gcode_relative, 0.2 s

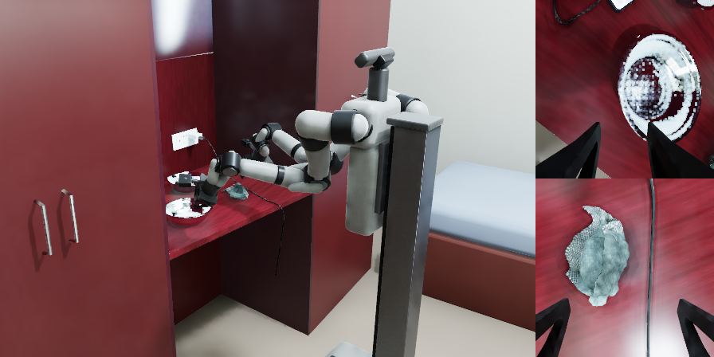R 627 -119 110, 52 -13 -85, -24 -97 0, 89. L 558 251 122, 68 0 -73, 56 -64 52, 37. Base. Camera -705 1427 834, 59 -73 -34, -78 -63 0

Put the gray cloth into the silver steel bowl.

T1 G91 G1 X0.0 Y0.0 Z0.0 A0.0 B0.0 C0.0 S89.0
T2 G91 G1 X0.0 Y0.0 Z0.0 A0.0 B0.0 C0.0 S38.0
M100 (base) 9.9 0.6 0.0
